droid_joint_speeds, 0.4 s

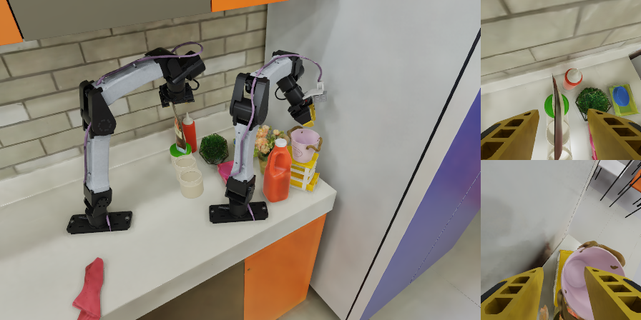R joints -36 98 98 -86 41 73, 190 -505 248, -35 -56 -75, -91 41 12, 47. L joints -55 106 117 -82 -34 -62, 297 -38 285, 61 10 -78, 21 -98 4, 55. Camera -742 -157 848, 77 -8 -63, -10 -99 1

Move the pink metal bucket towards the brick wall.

[0.00, 0.00, 0.00, -0.01, 0.00, -0.01, 0.51, 0.00, 0.00, 0.00, 0.00, 0.00, 0.00, 0.41]
